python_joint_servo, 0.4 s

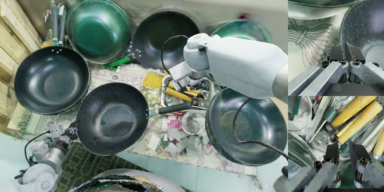R joints -110 -79 60 91 45 -9 -49, 524 -129 179, 13 -10 -99, 81 58 5, 14. L joints 128 -24 -37 -130 -77 -25 -28, 325 332 70, 84 0 -54, 23 -90 36, 6. Camera 131 -7 939, 39 7 -92, 19 -98 0
right.servo_j([-1.918, -1.373, 1.053, 1.583, 0.790, -0.152, -0.852])
right.gripper.move(0.014)
left.servo_j([2.228, -0.419, -0.642, -2.277, -1.341, -0.438, -0.484])
left.gripper.move(0.006)

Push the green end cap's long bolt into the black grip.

right.servo_j([-2.137, -1.394, 1.132, 1.430, 0.998, -0.565, -0.854])
right.gripper.move(0.031)
left.servo_j([2.235, -0.417, -0.638, -2.272, -1.350, -0.429, -0.484])
left.gripper.move(0.000)
